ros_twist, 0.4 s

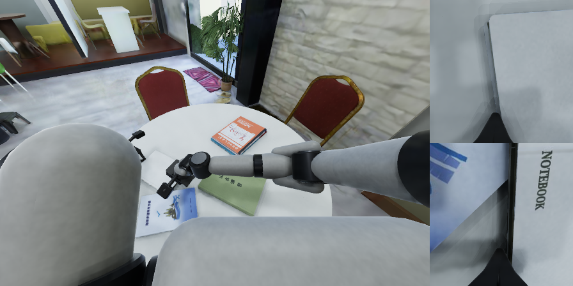R 395 209 13, 15 22 -96, 50 83 27, 0. L 506 404 15, 14 -48 -87, -59 -74 32, 0. Base. Camera 64 60 590, 69 0 -72, 0 -100 0

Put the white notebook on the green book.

right_twist: {linear: {x: 0.007, y: 0.032, z: 0.020}, angular: {x: 0.06, y: -0.02, z: 0.03}}
right_gripper: {position: 0.000}
left_twist: {linear: {x: -0.016, y: -0.026, z: -0.003}, angular: {x: -0.06, y: 0.05, z: 0.00}}
left_gripper: {position: 0.000}
cmd_vel: {linear: {x: 0.000, y: 0.000}, angular: {z: 0.000}}
